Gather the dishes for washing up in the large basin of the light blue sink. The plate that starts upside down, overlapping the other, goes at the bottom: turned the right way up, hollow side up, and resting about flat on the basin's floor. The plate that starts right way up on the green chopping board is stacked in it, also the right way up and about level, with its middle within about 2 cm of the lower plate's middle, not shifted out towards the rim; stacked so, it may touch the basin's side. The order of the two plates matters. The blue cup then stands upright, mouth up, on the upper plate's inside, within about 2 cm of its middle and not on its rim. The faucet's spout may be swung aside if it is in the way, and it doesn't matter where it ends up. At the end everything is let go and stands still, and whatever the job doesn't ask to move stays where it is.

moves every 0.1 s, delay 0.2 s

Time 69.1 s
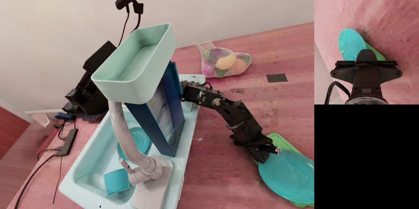C545 R532592279545571446453570554004

R500480509
R498479510
R500485508
R502491506
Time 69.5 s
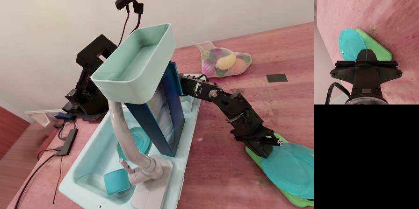C545 R532586280547569445454573551004

R502496506
R502497506
R502497505
R502496505
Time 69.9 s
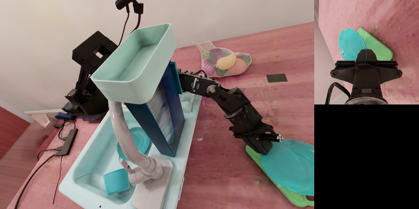C545 R532583280548569445454573551004

R502496505
R502497503
hold
hold
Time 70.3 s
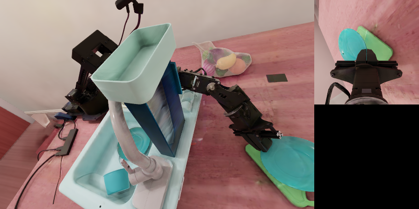C545 R532583282548568445454573551004

hold
R497494510501501502497
R494487520503502504497
R490476534505502504497
R487467544506503504497
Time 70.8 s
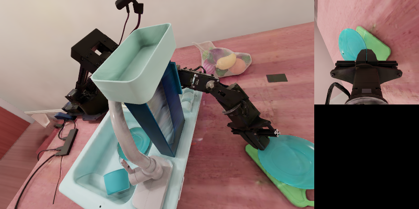C545 R530581284544571446451570552004

R483464547507502504497
R481464548507501502497
R479471538506501501497
R480477530505500501497
